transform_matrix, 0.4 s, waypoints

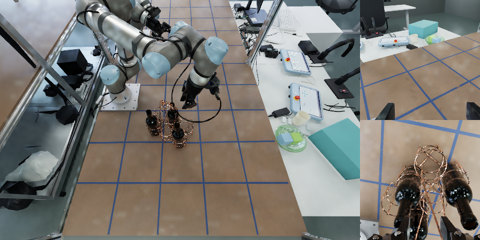R 451 -638 304, -32 -2 -95, 18 -98 -4, 43. L 366 -99 289, 79 -45 -43, -50 -87 0, 88. Camera 441 -1060 896, -1 49 -87, 100 0 -1
right matrix: 0.928 0.182 -0.324 0.451 0.185 -0.983 -0.021 -0.638 -0.322 -0.041 -0.946 0.304; gripper: 0.043
left matrix: 0.369 -0.497 0.786 0.366 -0.213 -0.868 -0.449 -0.099 0.905 -0.002 -0.426 0.289; gripper: 0.088

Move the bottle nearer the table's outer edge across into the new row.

right matrix: 0.806 -0.471 -0.358 0.437 -0.428 -0.882 0.197 -0.736 -0.409 -0.006 -0.913 0.288
left matrix: 0.370 -0.496 0.786 0.366 -0.213 -0.868 -0.448 -0.099 0.904 -0.002 -0.426 0.289
